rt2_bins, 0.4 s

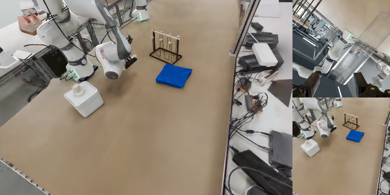R 290 212 190, -32 95 -1, -73 -25 -63, 64. Camera 844 -537 645, -35 55 -76, 90 41 -11

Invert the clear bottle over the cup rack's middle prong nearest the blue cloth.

0 122 125 120 109 182 142 1
